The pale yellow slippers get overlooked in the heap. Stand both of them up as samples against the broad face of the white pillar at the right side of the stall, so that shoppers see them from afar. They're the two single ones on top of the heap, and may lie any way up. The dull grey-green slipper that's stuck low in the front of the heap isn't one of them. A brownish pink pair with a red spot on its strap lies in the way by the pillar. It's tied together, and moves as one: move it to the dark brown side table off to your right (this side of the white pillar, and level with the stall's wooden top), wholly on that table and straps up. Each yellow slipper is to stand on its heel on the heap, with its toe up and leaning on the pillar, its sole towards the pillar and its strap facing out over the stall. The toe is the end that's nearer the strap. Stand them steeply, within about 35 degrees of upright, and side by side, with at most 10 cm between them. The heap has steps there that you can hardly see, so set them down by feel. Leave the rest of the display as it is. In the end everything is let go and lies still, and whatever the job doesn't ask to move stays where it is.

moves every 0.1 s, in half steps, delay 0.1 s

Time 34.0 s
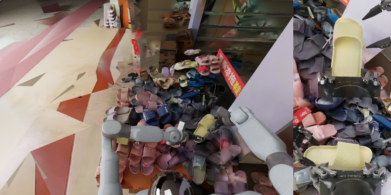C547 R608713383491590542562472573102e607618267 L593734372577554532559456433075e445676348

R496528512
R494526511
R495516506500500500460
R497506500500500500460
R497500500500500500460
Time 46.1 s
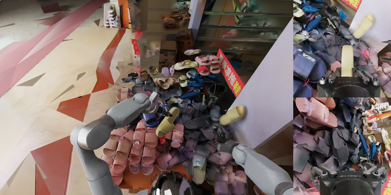C547 R612724373491563577511424564101e606618249 L543705398571565527557469424026e440626313

R473478470482472501500e505506476 L619542501490464473490e480566577
R480482483486476502500 L616558494487466478490e437636628
R492484491490484503500 L619554491483468472490
R498492496496492502500 L614546488486472475490
R500496503 L601546488488472479490e546612576
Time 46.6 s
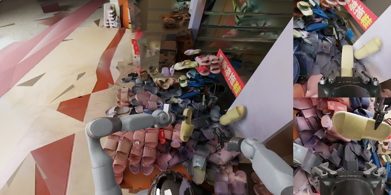C547 R606721366475573563497434575101e606618245 L573717401572552546569448450026e438648334

Re515508494 L582536491490478483490e549590554
Re516510492 L565530493491484486490
R496498502 L541512505494488491490
L526508502498492496490e517550520
L511498506e502542514
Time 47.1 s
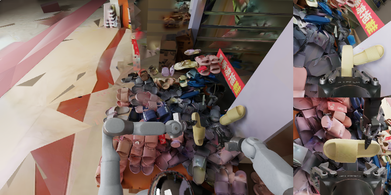C547 R606721366474573563497434575101e608619244 L590726399569547555570437466026e449665345

L506500499
L500492503
L500494503
L499494502
L499494502
L499496502
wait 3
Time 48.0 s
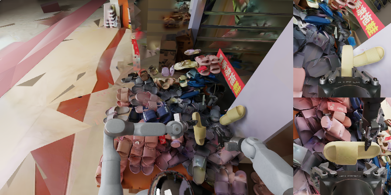C547 R606721366474573563497434575101e608619246 L591726400569546556570436467026e449670347

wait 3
R485510514493500500500
R470522527488500499500
R466528532488500499500
R470530530490500500500
R478526526494500498500
R486524522
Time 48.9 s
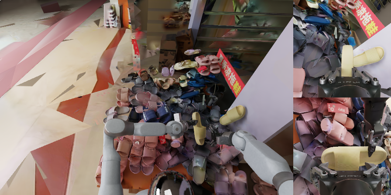C547 R598727373475579556497441581101e607618256 L591726399569546556570436467026e449670347

R490524520e515508531
R491526518e517510530
R491522518
R494520515
R497510510499500502460
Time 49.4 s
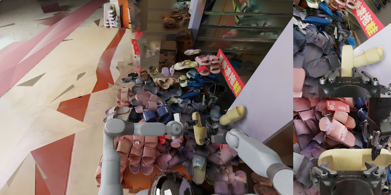C547 R596733377475579556497441581101e609619263 L591726399569546556570436467026e449670347

R499504504499500502460
R500498503500500500460
R500502500500500500460
R503502500500500500460
R503502500500500500460
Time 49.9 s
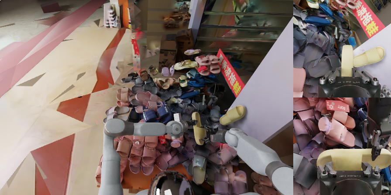C547 R596733378474579556496441581078e610619265 L591726400569547556570436468026e449670347

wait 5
L501498498500500500526
L501500498500500500526
L500500500500500500521
R497496500 L496510502499500502507
R499496502 L497508500
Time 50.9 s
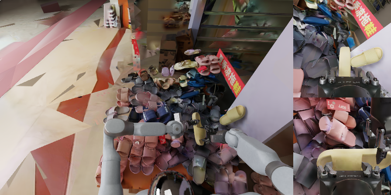C547 R596734378475579556497442581078e610619265 L591725399569546556569436467050e449670347

R499498502 L496506502
L498504503
L499504502
L483492490
L466480475
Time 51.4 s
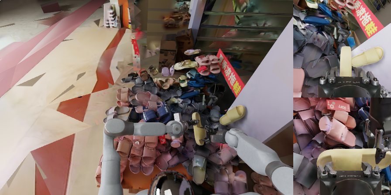C547 R596734378475579556497442581078e610619265 L591726399569546556569436467051e448670347

L453464463e439518495
L450460453e432530494
R514496501497492490490 L439460457498502499540
R532494501494486481490 L432458464500502500540
R551488505491480468490 L417452481501502498539e412528474
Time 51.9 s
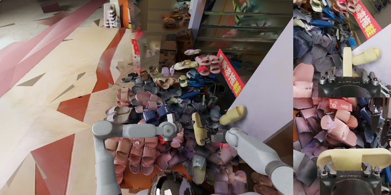C547 R598733378476581554491443582078e609619266 L576717392568547556570436468071e432673344

R559486504490476460490 L411454486501502498521e407544471
R564482508491474458490 L423462493500500497510
R565484506490472460490e487496518 L444466488
R565484506490474460490e494500515 L462478491e465528487
R561484508491474461490 L475484497e481538496
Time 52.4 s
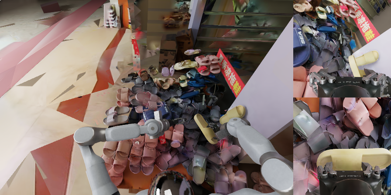C547 R614729378495591542453461579078e603616270 L556708390569546556569436468100e414677337

R561484505491472458490 L492494494
R564484505489472457490 L500494497
R561484505490474460490e503504512 L501496498
R562486504490474460490e514506508 Le504534508
R559488504489474462490 Le506540509
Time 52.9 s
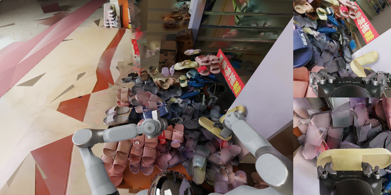C547 R633724380524590536423495563078e600616274 L554707390569546556570436468100e412682337

R560488503489474462490 L504498495
R562486504490472460490
R562488501490472460490
R561490498487474460490 Le505528506
R561490498488476459490 Le505528506
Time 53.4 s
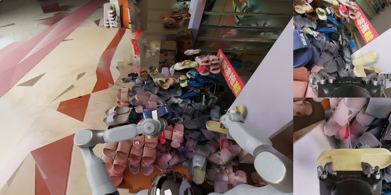C547 R647720381544582536414528542078e600616276 L554706390569546556569435468100e412685337

R559490501490474460490e505504506
R554494501487474460490e505504506
R545500503490476460490
R534504508490474460490
R518512509488474459490
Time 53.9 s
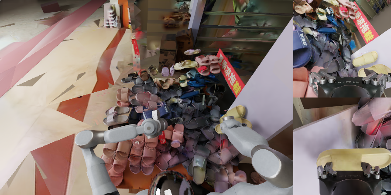C547 R660717384563564543424563517078e600617279 L554706390569546556569435468100e412688338

R510514513489476457490
R512528514488478459490
R522536514489480462490e517528558 Le503512502
R538546503492490477490e539534541 Le503512502
R547552497498498493490
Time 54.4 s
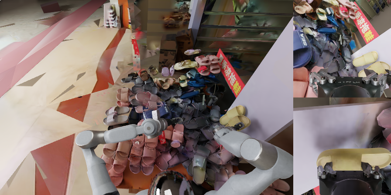C547 R665723389573544553450587497078e599621292 L554706390569546556569435468100e413690338

R542530497
R530516497
R514504501
R508500499
R506498499
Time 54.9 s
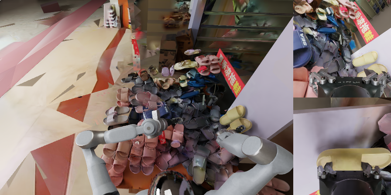C547 R671728388573543553451587496078e604625295 L554706390569546556569435468100e413690338

R503498500
R503496500
R503496500
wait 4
R504504501
R507506500
R510508497
R511510498
